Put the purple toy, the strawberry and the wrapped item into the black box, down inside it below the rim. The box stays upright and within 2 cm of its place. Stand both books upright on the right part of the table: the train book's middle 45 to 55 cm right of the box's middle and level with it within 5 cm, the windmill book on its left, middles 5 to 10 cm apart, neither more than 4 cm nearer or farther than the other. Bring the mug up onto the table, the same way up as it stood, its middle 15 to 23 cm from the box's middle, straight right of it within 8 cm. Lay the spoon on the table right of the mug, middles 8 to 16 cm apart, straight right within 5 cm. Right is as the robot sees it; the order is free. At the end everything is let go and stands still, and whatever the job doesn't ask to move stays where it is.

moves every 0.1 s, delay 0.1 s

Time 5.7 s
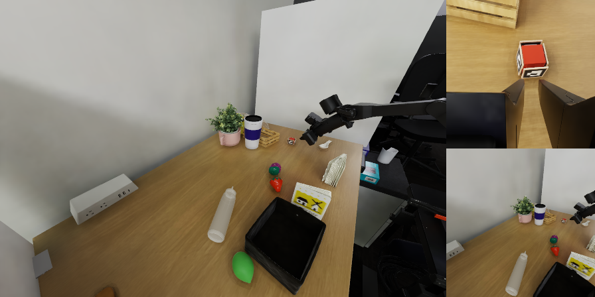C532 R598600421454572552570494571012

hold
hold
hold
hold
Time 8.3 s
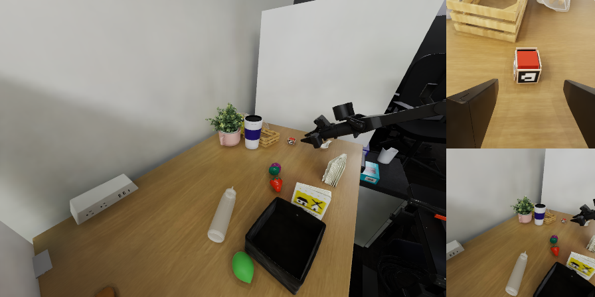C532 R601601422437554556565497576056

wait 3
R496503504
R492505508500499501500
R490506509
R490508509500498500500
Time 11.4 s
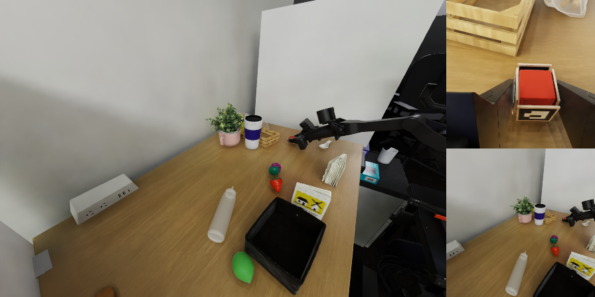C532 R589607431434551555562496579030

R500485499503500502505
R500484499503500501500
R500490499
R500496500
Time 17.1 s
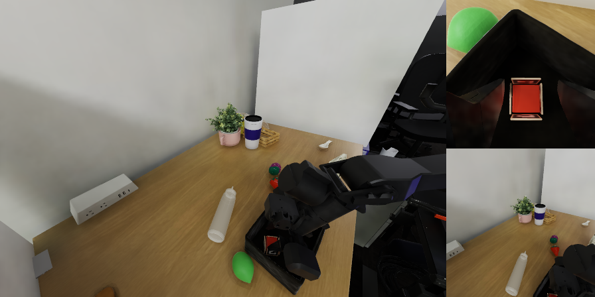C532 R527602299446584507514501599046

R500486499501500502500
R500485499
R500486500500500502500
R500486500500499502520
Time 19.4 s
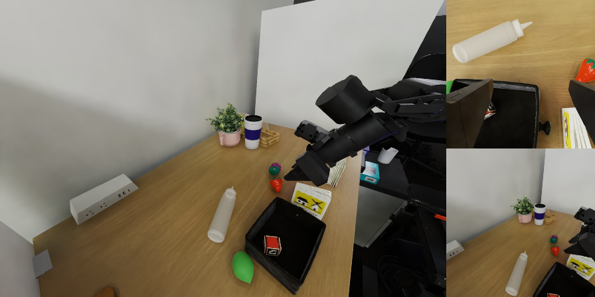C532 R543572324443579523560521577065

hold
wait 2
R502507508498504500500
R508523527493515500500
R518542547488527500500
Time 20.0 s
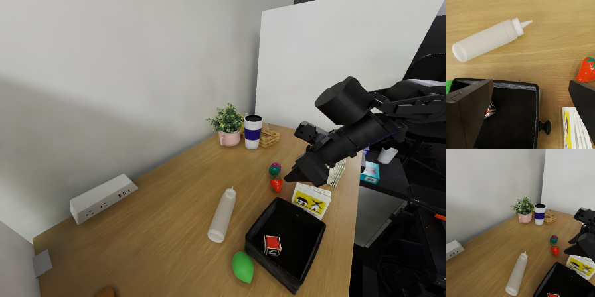C532 R544574325444579523562523575065

R526553557486534500500
R528550552487533500500
R521534535491523500500
R509515513496510501500
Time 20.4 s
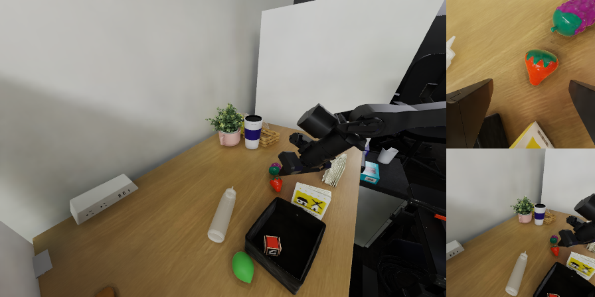C532 R553592346457585531587531537065

R501503502
hold
hold
hold
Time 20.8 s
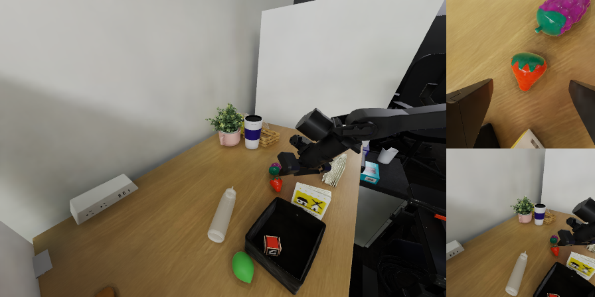C532 R554595347458585531589532532065

hold
R497504502503500497500
R495510503506501495500
R495510503506501495500
R495511504503501497500
R495511506
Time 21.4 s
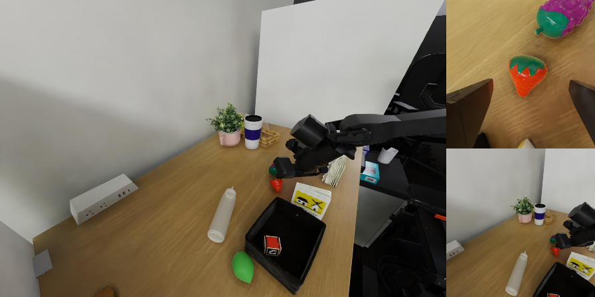C532 R552598348462585537591526534065

R495512507
R495513507
R494512506
R495511506
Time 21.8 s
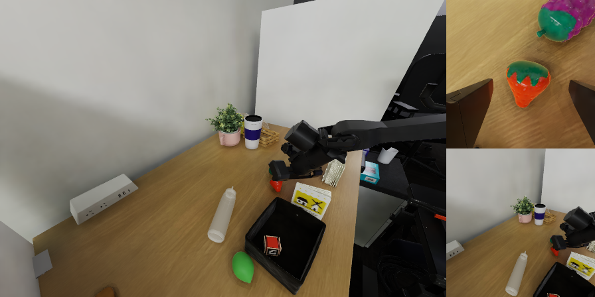C532 R550602351463585537591525533065

R495510505
R496509505
R496508504
R498507503
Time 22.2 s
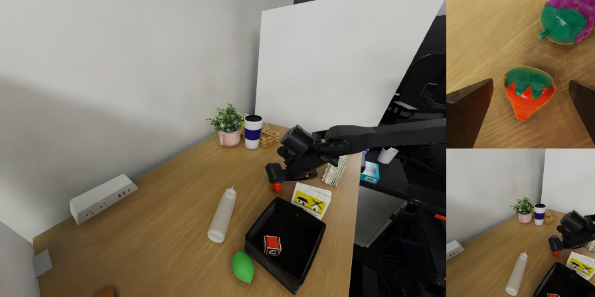C532 R548607352463585537591525533065

R498506503
R498506504
R498503502
R499501501500500500495
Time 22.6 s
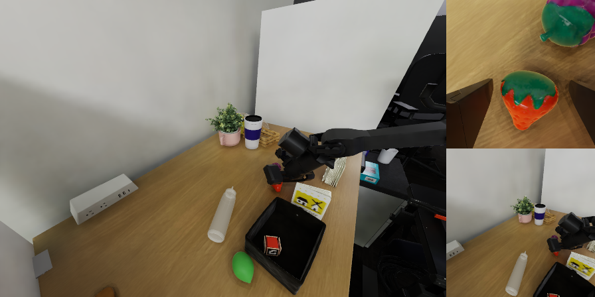C532 R548609354463585537591525533065

R500500501500500500495
R500500500500500500490
R500501500500500500490
R501501501500500500490
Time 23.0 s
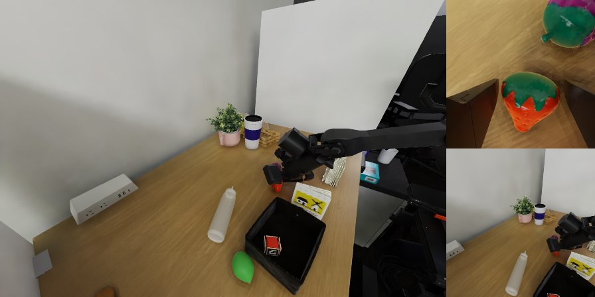C532 R547609354462585537591526533051

R501500501500500500490
R501501500500500500495
R500500499500500500490
R500501499500500500490
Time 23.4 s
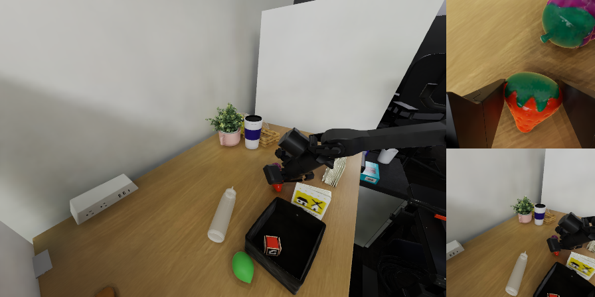C532 R547609354462585537591526533043

R500500500500500500495
R500500500500500500490
R500500500500500500495
R500500500500500500495
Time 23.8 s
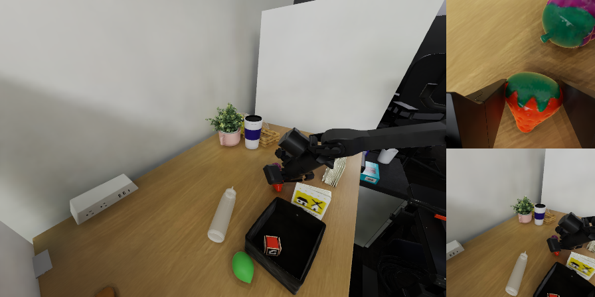C532 R547609354462585537591526533041

R500494500500500500495
R500488500500500500505
R500484500
R500484500
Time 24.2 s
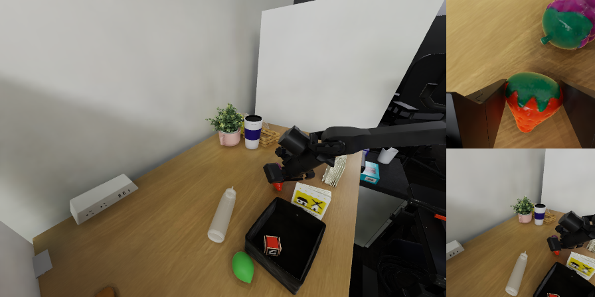C532 R548607354463585537591525533041

R500489500
R500494500
hold
hold
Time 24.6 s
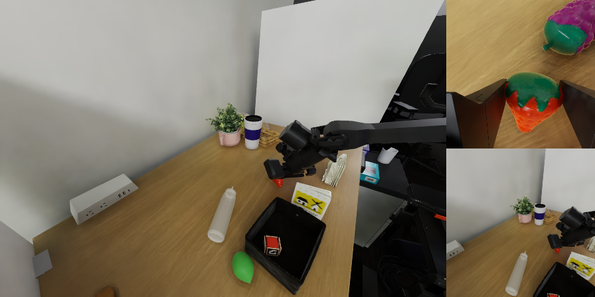C532 R548603354463585537591526533041

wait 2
R500480489500497500500
R503437465501491502500
R510406445502486503500
R513418450502487503500
R509462475500494501500
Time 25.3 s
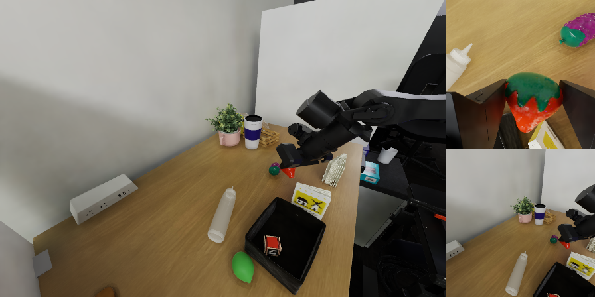C532 R549582342457583534586527543041

R504495495
R501503501
hold
hold
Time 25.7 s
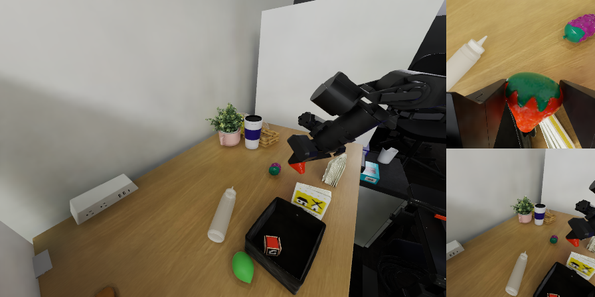C532 R551572336454583532584528547041

hold
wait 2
R487513477499491498500
R465539427497473493500
R454559382495459489500
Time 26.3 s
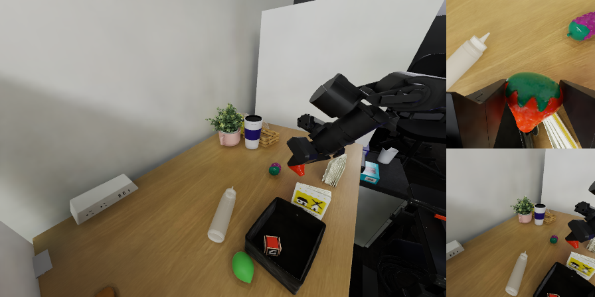C532 R548575331453584528580527553041

R466553392495463490500
R487526448498482495500
R498503492500497499500
R500497504
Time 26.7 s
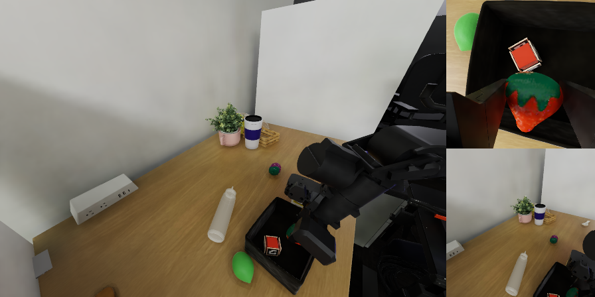C532 R539592297457590504556523580041

R500498501
hold
hold
hold
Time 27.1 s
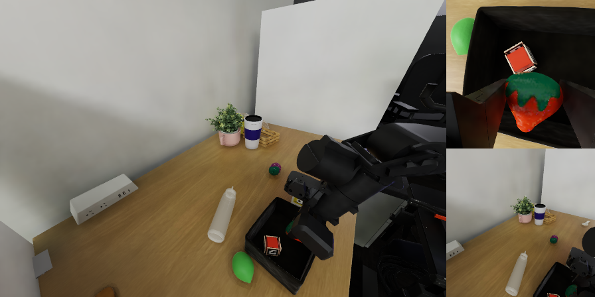C532 R539592298457590505557523579041

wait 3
R499506500
R499512500
R499515500
R500516500
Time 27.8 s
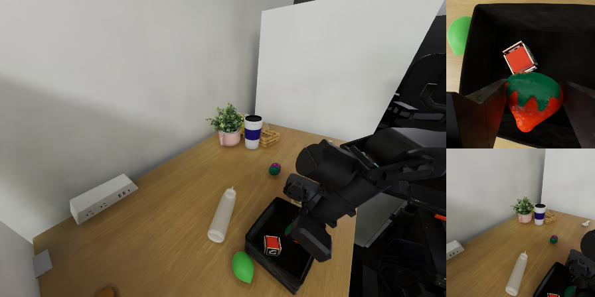C532 R539594298456590505557523579041

R500510500
R500510500
R499513500
R499516500
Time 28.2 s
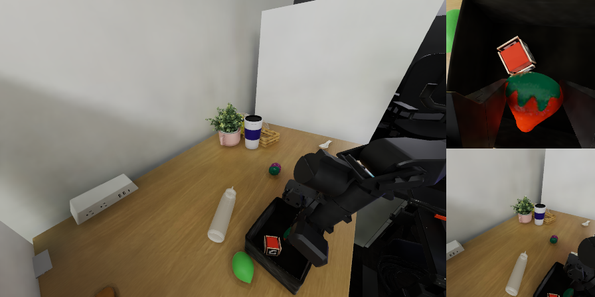C532 R539598298456590505557523579041

R500516500
R500511500
R500508500
R500506500
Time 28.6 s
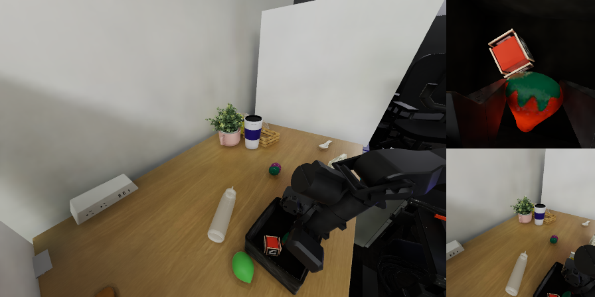C532 R539604298456590505557523579041

R500505500500500500516
R500502500500500500516
R500501500500500500510
hold
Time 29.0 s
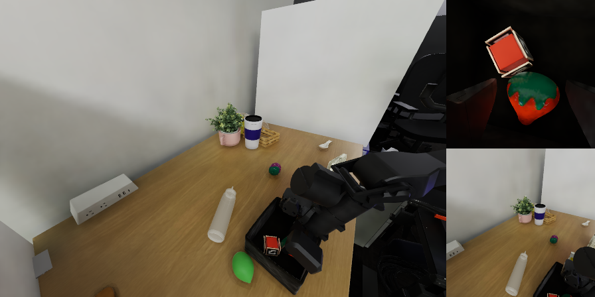C532 R539605298456590505557523579057

hold
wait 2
R500494500
R501488500
R501484500
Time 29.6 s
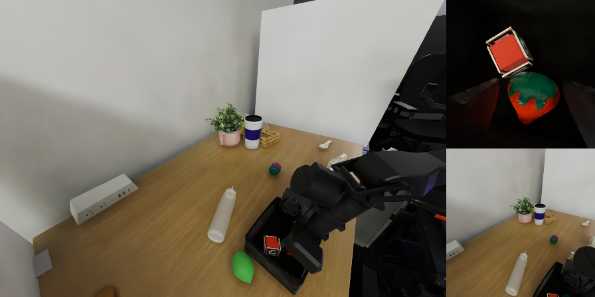C532 R539604298456590505557523579055

R500484500
R500484500
R501484500
R501490500
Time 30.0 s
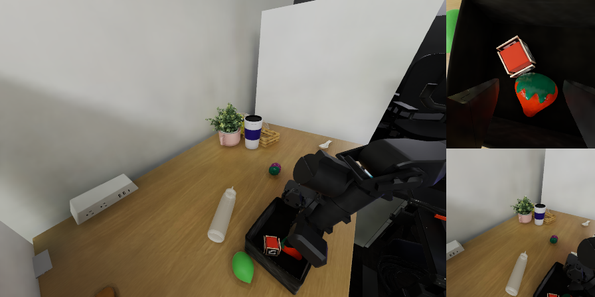C532 R539598298456590505557523579055

R500490500500500500526
R500487500500500500526
R500490500500500500514
R500497500
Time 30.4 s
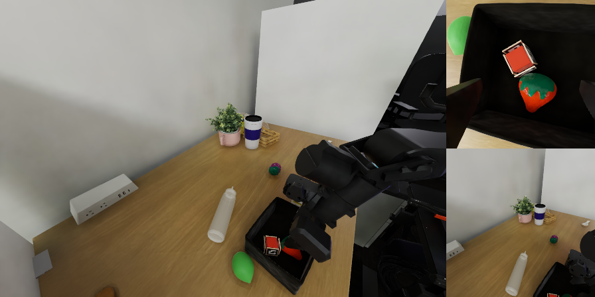C532 R539593298456590505557523579083

hold
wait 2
R505488521502506503500
R520459565507520508500
R537435598510532513500
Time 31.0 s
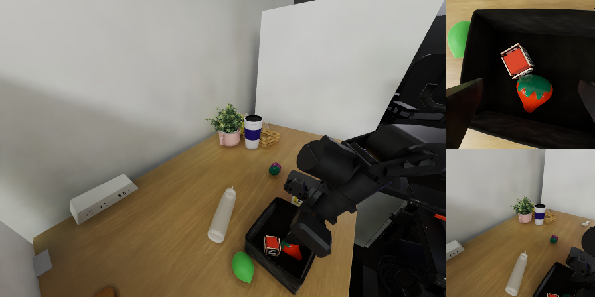C532 R540590303455589509560523576082

R538441585510529511500
R521472539505514505500
R504495506
R499502498
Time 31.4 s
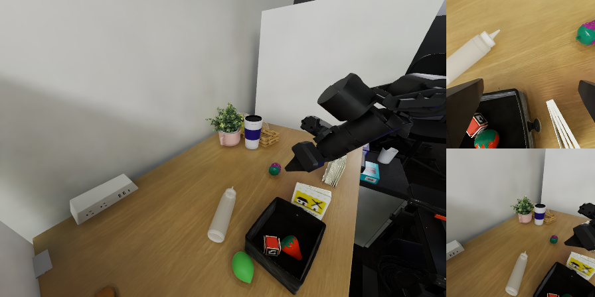C532 R549572330451581533578524557082

hold
hold
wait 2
R501506510500503501500
R505522536502511501500
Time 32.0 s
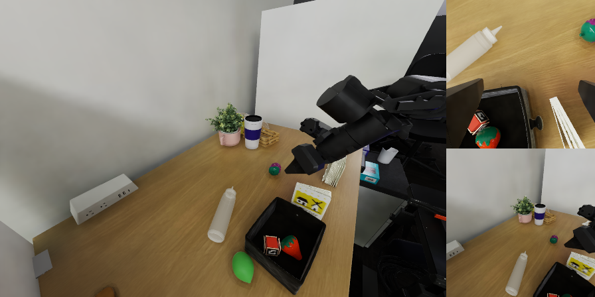C532 R549573330451581532578525558082

R513540564503519501500
R523551578504524501500
R527548571504523501500
R522532547503516500500
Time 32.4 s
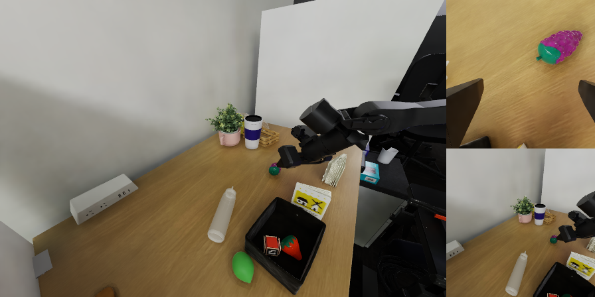C532 R555588354460578548590523537082

R509514519502506500500
R501503503
hold
hold
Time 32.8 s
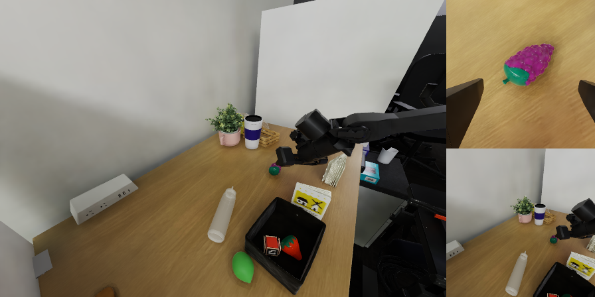C532 R558594363464577553593523529082

hold
hold
R499502500499506503500
R497504500500512506500
R496506500500514508500
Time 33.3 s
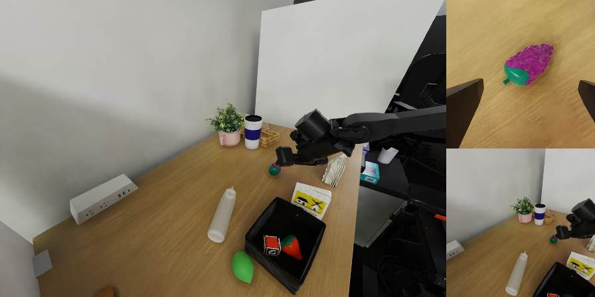C532 R558594363465576555594525525082

R496507499500514508500
R496509503499508504500
R495510507500503501500
R495511509
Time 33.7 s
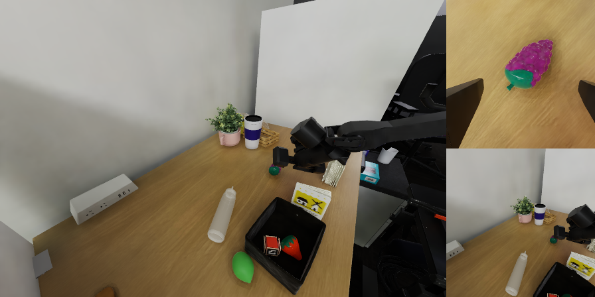C532 R556597362468573560594533509082

R496511510
R495509509
R495510509
R495510509
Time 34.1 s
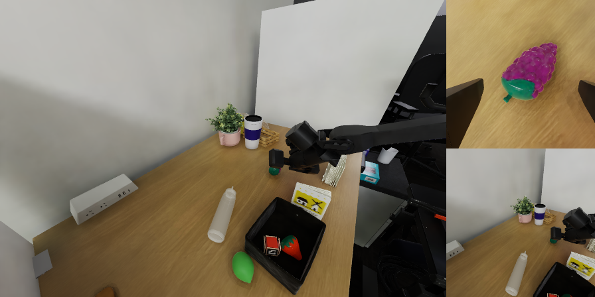C532 R554602367468573560594532510082

R495511509
R495511509
R495509507
R498506504
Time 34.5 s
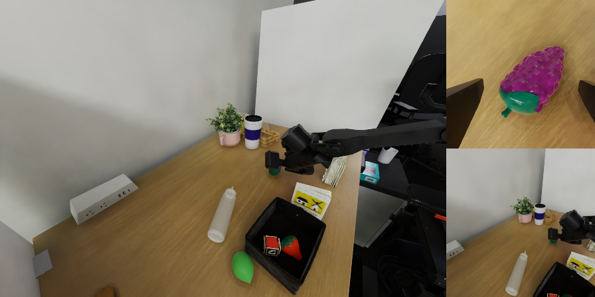C532 R553606370468573560594532510082

R498504504
R498504504
R498503503500500500495
R499502501500500500495
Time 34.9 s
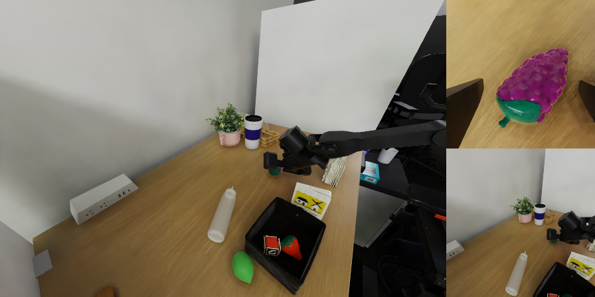C532 R552608372468573560594532510080

R500501500500500500490
R500501500500500500490
R500501499500500500490
R500500500500500500490
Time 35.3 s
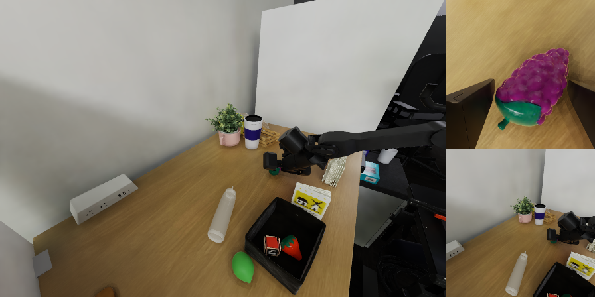C532 R552608372468573560594532510063

R500501500500500500495
R500500500500500500490
R500500500500500500495
R500501500500500500495
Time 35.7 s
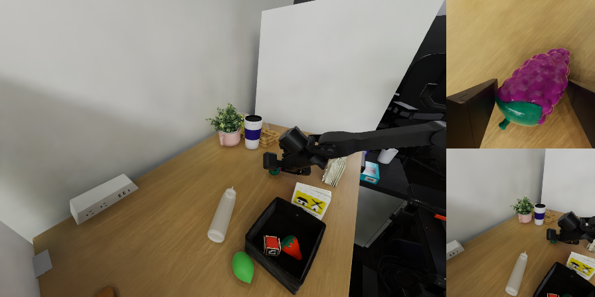C532 R552608372468573560594533510057

R500494500500500500490
R501489500500500500495
R500483500500500500495
R499483499500500500495
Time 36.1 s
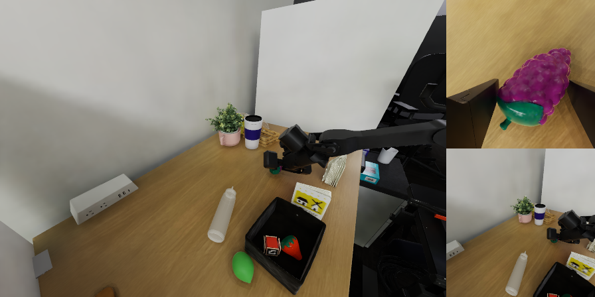C532 R552606372469574560594532510055

R499483499500500500505
R500485500
R500488500
R500495500
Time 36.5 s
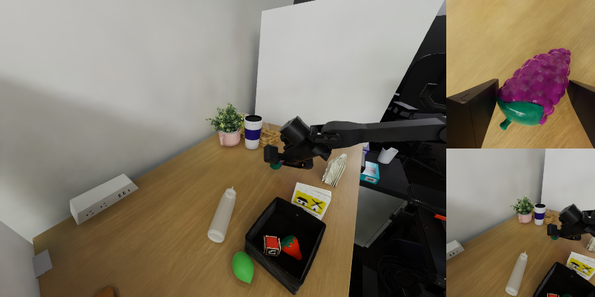C532 R552600372469574560594532510056

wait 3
R499499499500499500500
R498498496500496499500
R496498492501493496500
R494498489502489494500
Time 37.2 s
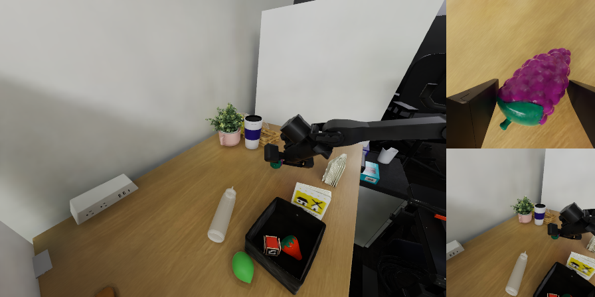C532 R551599371468574559594531513056

R492496484502486492500
R492495481502483490500
R491495477503480489500
R489493475504477489500
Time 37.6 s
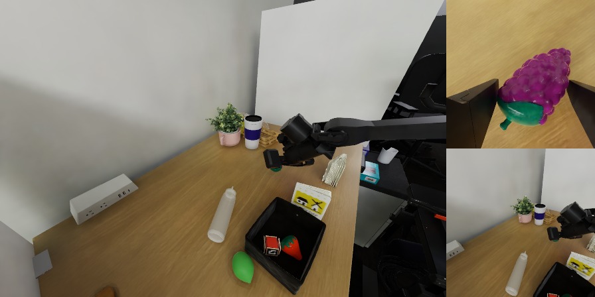C532 R549597365464576554592520533056

R489493473504475488500
R490493471505474487500
R490491468505472487500
R490492466506470487500
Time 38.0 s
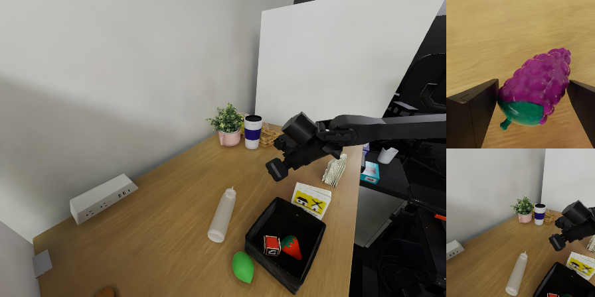C532 R545594354459579545577503564056

R491491466506469488500
R492491466507469489500
R493491465508469489500
R495491465508469490500
